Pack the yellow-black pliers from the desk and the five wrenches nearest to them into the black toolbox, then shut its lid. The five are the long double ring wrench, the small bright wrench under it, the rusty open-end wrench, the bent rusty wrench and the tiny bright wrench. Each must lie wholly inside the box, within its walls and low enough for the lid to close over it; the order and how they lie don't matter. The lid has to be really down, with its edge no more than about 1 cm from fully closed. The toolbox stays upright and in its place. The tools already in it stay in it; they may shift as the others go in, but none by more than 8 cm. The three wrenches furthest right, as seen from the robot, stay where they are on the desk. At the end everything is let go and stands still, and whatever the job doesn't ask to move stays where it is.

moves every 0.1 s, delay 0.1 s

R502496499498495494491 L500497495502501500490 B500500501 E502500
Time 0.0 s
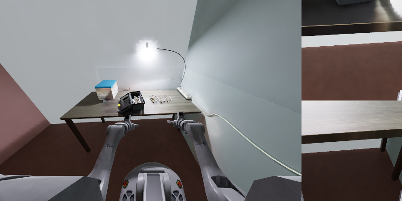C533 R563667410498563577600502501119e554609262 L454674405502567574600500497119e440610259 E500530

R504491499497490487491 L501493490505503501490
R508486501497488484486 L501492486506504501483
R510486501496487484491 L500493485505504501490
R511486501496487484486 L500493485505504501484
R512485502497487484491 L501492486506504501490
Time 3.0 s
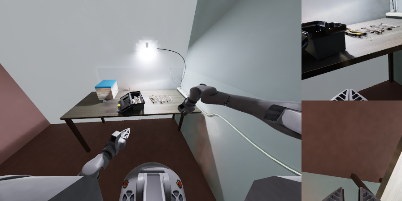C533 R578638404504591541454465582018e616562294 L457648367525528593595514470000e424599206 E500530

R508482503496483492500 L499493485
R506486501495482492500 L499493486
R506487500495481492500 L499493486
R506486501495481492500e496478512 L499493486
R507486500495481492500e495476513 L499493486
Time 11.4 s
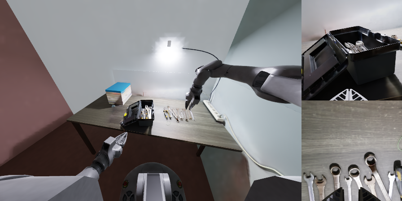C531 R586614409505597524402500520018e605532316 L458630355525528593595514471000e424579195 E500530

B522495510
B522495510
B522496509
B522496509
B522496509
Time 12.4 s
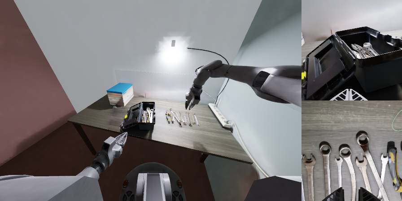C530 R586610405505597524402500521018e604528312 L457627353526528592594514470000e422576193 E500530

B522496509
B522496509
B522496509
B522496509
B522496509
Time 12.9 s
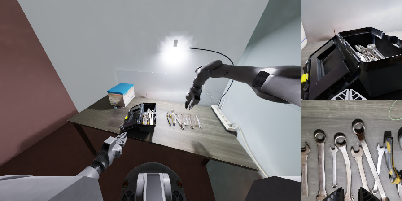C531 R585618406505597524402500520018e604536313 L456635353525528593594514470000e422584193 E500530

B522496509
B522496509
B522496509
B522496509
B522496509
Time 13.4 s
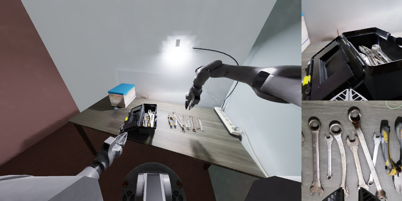C530 R587614405505597524402500520018e606532312 L458630352525528593594514470000e424580192 E500530

B522496509
B518497507
B513498504
B508499502
hold
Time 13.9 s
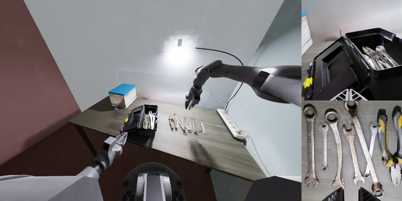C531 R583617408505597524402500520018e602535315 L455633354525528593595514470000e421582194 E500530

hold
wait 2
R501505500e499501500
R502518501501498498500e502506498
R502536501502496497500e505512494
R499552497502493498500e508517491
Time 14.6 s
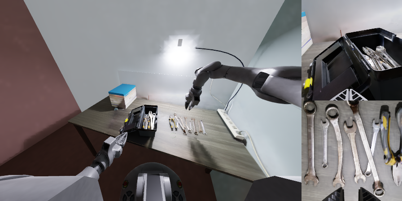C530 R584615408506596526402501518018e603530313 L455627354525528593594514470000e421577194 E500530

R495560495503490499500e511520488
R490562491504487500500e512520485
R484560486503485501500e512520485
R481553483502485502500e510517486
R481542482501488502500e508513488
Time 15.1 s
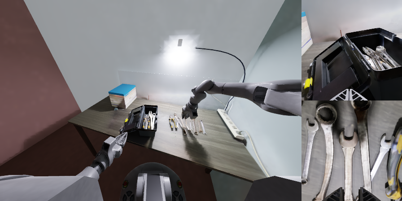C530 R580642406501594533400502497018e608538308 L455627354525528593594514470000e421577194 E500530

R486526486501492502500e505509492
R493512493500497501500e503504496
R499506496
R500503498
R501502498
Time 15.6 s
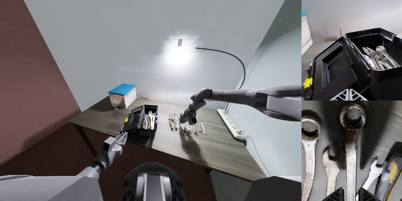C530 R575650402496594534401500487018e610541305 L455627354525528593594514470000e421577194 E500530

R501502498
R501502499
R501502499
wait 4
R500504499
R500508498
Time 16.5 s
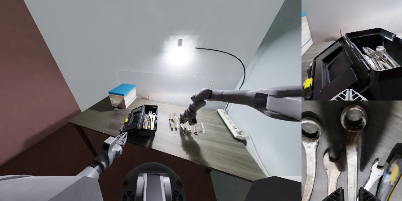C530 R575651402496594534401500488018e610542305 L455627354525528593594514470000e421577194 E500530

R500510498
R501510500
R501510501
R501509501
R501507501
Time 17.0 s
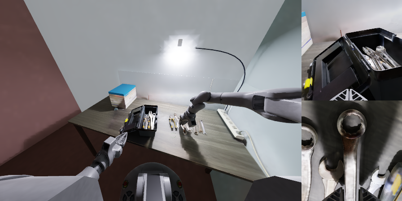C530 R575656401496594534401500488018e609544305 L455627354525528593594514470000e421577194 E500530

R502504501
R502502501
R502501501
R501501501501499499482
R501500501501499499482
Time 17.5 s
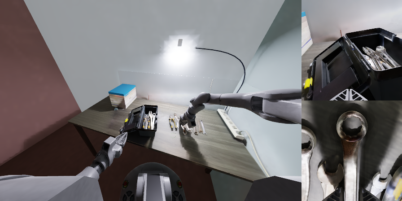C530 R575657401496594534401500488016e609544305 L455627354525528593594514470000e421577194 E500530

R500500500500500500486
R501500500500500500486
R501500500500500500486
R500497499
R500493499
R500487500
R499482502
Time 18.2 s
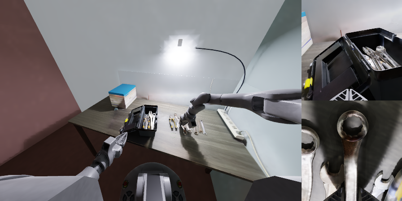C530 R576657401497594534401501488014e609544305 L455627354525528593594514470000e421577194 E500530

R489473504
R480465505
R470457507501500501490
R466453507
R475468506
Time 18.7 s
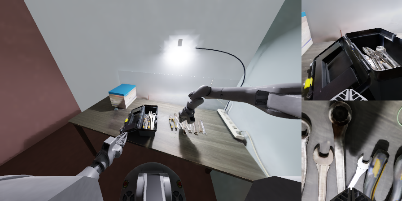C530 R569644401497594533401501489000e609540306 L455627354525528593594514470000e421577194 E500530

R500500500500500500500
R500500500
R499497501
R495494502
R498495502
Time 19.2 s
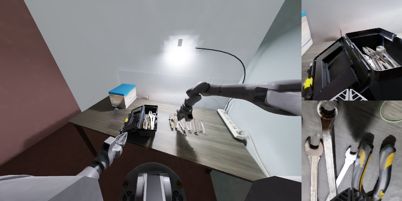C530 R566640401497594533401501489000e608538308 L455627354525528593594514470000e421577194 E500530

R498495502
R505503503501499501514
R511510503501499501510
R516514501501499500508
R512512499
R510511499500500500509
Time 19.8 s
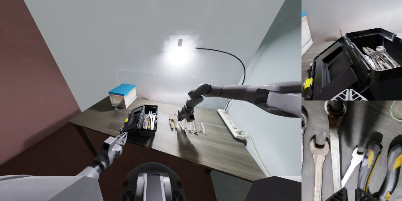C530 R569643402496594534401500487009e609539307 L455627354525528593594514470000e421577194 E500530

R509510500500500500509
R509509500500500500505
R508507500
R507506500
R506506500
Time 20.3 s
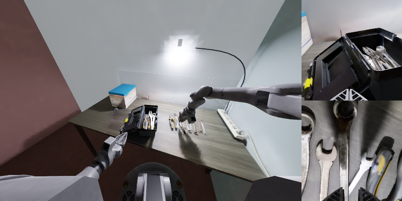C530 R572646402495594534401500486017e610540306 L455627354525528593594514470000e421577194 E500530

R505506500
R505506500
R506505501
R505504501
R503503500
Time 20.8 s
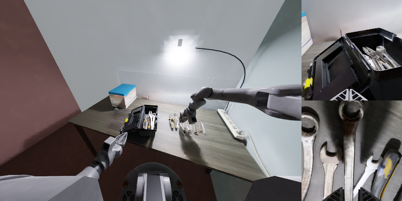C530 R574648403495594534401500487017e610541305 L455627354525528593594514470000e421577194 E500530

R501502499
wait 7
R500505499
R501508499
R500509499
R500507500
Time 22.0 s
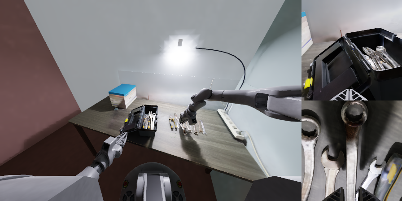C530 R575651402496594534401500487017e610542305 L455627354525528593594514470000e421577194 E500530

R500506499
R500505499
R500505500
R500505500
R500504500
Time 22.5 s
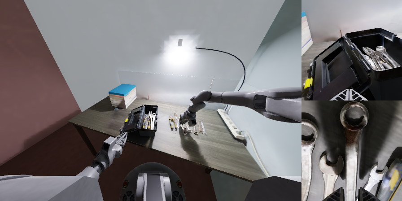C530 R575654402496594534401500487017e609543305 L455627354525528593594514470000e421577194 E500530

hold
hold
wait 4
R500504500
R500508500
R500507500
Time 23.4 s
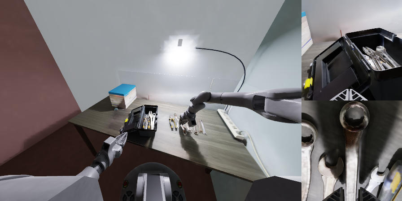C530 R575655402495594534401500487017e609544305 L455627354525528593594514470000e421577194 E500530

R500503500
R500501500
R500502500
hold
R500502500
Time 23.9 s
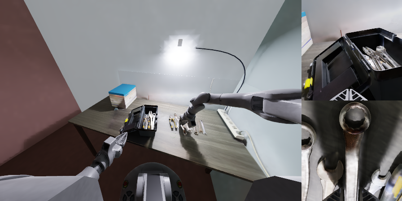C530 R575657402495594534401500487017e609544305 L455627354525528593594514470000e421577194 E500530

hold
R500502500
hold
R500501499
R500501499
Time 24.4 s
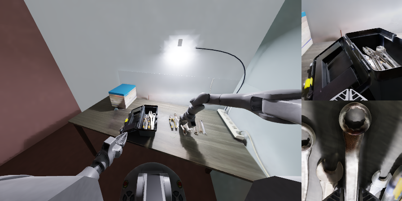C530 R575658402495594534401500487017e608545305 L455627354525528593594514470000e421577194 E500530

R500502499
R500501499500500500493
R500500500500500500493
R500500500500500500485
R500500499500500500485
R500497499500500500486
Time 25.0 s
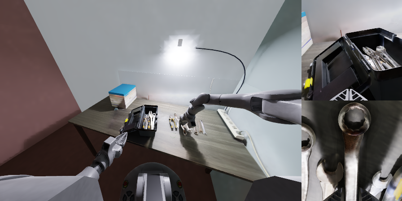C530 R575658402496594535401500487014e608545305 L455627354525528593594514470000e421577194 E500530

R500493500
R500487500
R499482501
R490473503
R481466504
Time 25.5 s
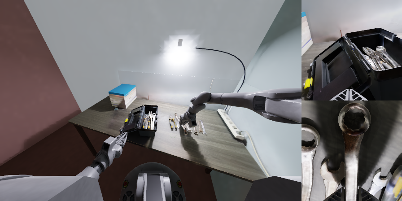C530 R575655401496594534401501487014e609543305 L455627354525528593594514470000e421577194 E500530

R470457506
R466452506
R475467507
R489484505
R497494502
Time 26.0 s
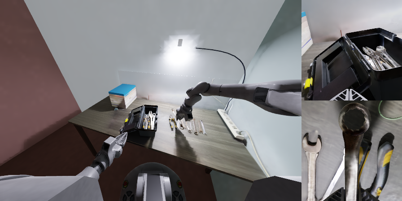C530 R565640402496594534401500487014e608538308 L455627354525528593594514470000e421577194 E500530

R497495502
R497495502
R497495502
R498495502
R499497501
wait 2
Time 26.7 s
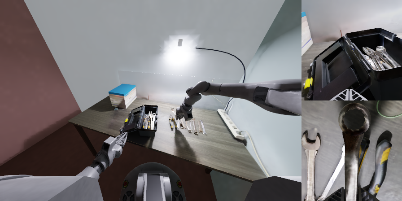C530 R564638403496594534401500487014e608537308 L455627354525528593594514470000e421577194 E500530

hold
R486495499501501500490
R473490498502502499490
R463487500503503499490
R463487500503504499490
R462487500503503499490
R475493500
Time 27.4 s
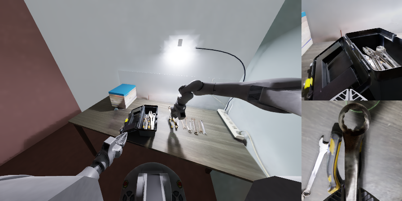C530 R551633402500593537400503492014e604537311 L455627354525528593594514470000e421577194 E500530

R474493499501502500490
R470490499502504500490
R461487499502504500490
R474493499
R474493499502502499490
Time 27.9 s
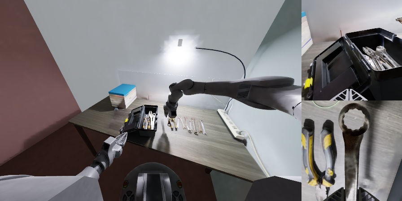C530 R537628401502592540400504497014e598537316 L455627354525528593594514470000e421577194 E500530

R471490499502503499490e481490512
R461489497502503499490e476486515
R476490501502502499490
R475492501502502499490
R473494500502503499490
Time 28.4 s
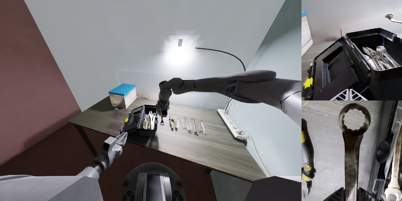C530 R523624400506591542400506501014e588533321 L455627354525528593594514470000e421577194 E500530

R463493499502503499490e469485512
R474496499e477480510
R474497503
R470503503502502500490
R466509499
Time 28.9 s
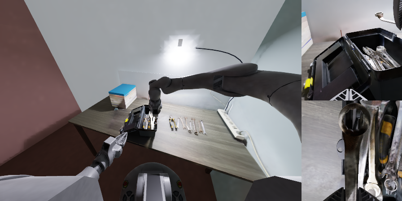C530 R509622400508590543400507505014e577529325 L455627354525528593594514470000e421577194 E500530

R477523497e474499504
R490535498e483501502
R498535503
R498521503
R502526500
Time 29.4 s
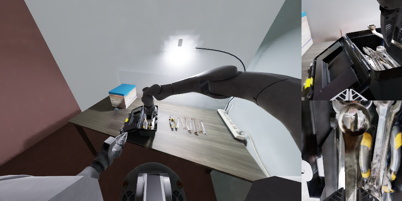C530 R501633400508590543400506506014e567532326 L455627354525528593594514470000e421577194 E500530

R502533502e491512498
R503535500e491512498
R500527500
R501516500500501500514
R503509500501500499512
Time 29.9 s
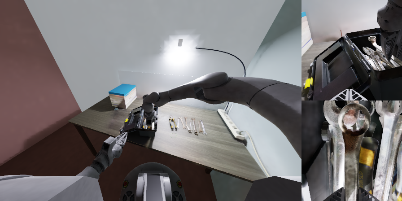C530 R501645400508590543400506506014e564536326 L455627354525528593594514470000e421577194 E500530

R503504501501500499511
R503504499
R502504499
R503504499
R503489500
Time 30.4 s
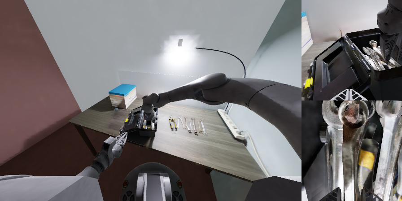C530 R501646400509590544400507506024e564536326 L455627354525528593594514470000e421577194 E500530

R503473501
R501455501
R501446501
R513450503e519458502
R526458506499499501500e527459499
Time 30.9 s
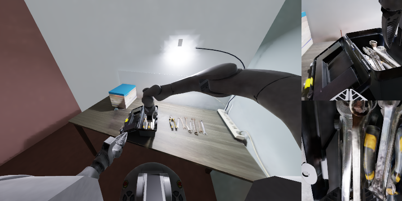C530 R503631399510590543401508507024e568528326 L455627354525528593594514470000e421577194 E500530

R532473509499499502510
R529486507499499502510
R526495504499499501505
R520495504
R515497503
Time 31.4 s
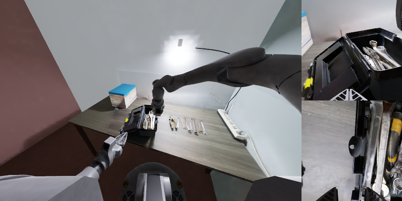C530 R516622402507591542400505505033e580518325 L455627354525528593594514470000e421577194 E500530

R515491503e510487496
R518484503e512483495
R511485502
R504493500
R500499498
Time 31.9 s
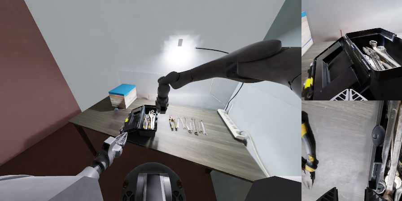C530 R523618403507590542400506505033e585514323 L455627354525528593594514470000e421577194 E500530

R499499498
R499500498
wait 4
R502502504e501501500
R510507513500499502500e505505499
R523516525501499503500e510510497
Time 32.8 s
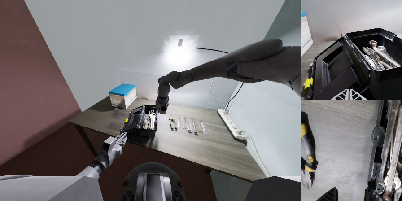C530 R524618404506591542400504504033e585514323 L455627354525528593594514470000e421577194 E500530

R540526532502499503500e515516495
R553533531501499503500e518520493
R567539525499499502500e520522491
R578543515497499500500e520522490
R583545503495499499500e520522489
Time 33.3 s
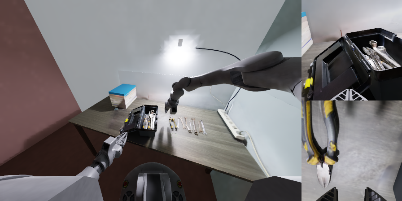C530 R546632418499590543400499500033e593521320 L455627354525528593594514470000e421577194 E500530

R582543492494500499500e519520488
R575538484494501499500e517517488
R561529483495501499500e513513490
R540518488496501499500e508508494
R518508494e502504498
